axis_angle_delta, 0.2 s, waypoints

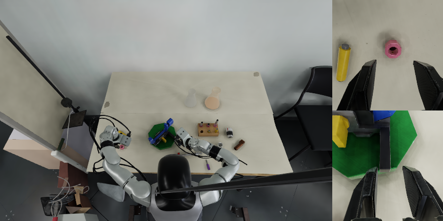R 334 -38 51, 54 53 -65, 71 -70 2, 28. L 304 308 59, -4 -1 -100, -95 30 4, 42. Camera -96 17 1053, 53 1 -85, -3 -100 -3

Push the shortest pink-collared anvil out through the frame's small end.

right position: -0.6 -1.7 0.9; rotation: -0.15 -0.79 0.60 2.6; gripper: 2.8
left position: 0.0 0.0 0.0; rotation: 0.34 0.07 0.94 0.4; gripper: 4.3
